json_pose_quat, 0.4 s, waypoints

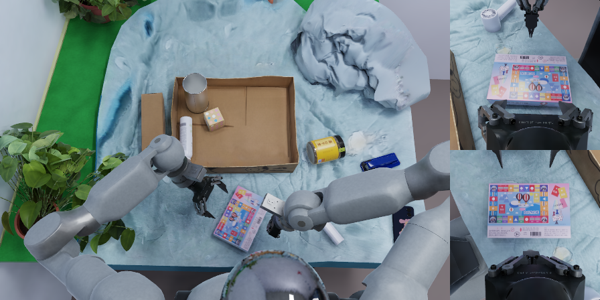R 271 -76 81, 9 18 -98, 90 -44 0, 0. L 337 73 79, -24 -52 -82, -90 43 -1, 92. Camera 4 60 1302, 40 0 -92, 1 -100 0
{"right": {"position": [0.271, -0.076, 0.081], "rotation": [0.054, -0.845, -0.525, -0.089], "gripper": 0.000}, "left": {"position": [0.337, 0.073, 0.079], "rotation": [0.253, 0.507, -0.807, 0.164], "gripper": 0.092}}

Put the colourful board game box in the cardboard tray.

{"right": {"position": [0.271, -0.076, 0.082], "rotation": [0.054, -0.845, -0.525, -0.090]}, "left": {"position": [0.340, 0.073, 0.075], "rotation": [0.257, 0.502, -0.810, 0.158]}}
